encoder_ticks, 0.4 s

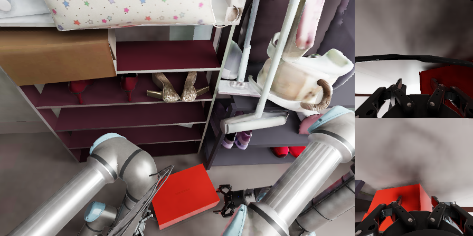R joints 36 -15 129 -158 -55 -152, 326 -261 58, 11 82 -57, -99 12 -1, 88. L joints 50 6 123 -247 -136 53, 229 37 57, -21 -75 -62, 97 -25 -2, 87. Camera 76 0 1121, 59 -10 -80, -11 -99 5
2462,1872,3520,252,1423,317,88,2623,2120,3452,-761,506,2653,87

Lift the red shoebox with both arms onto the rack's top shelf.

2418,1776,3680,177,1465,348,87,2700,1959,3567,-680,491,2728,88
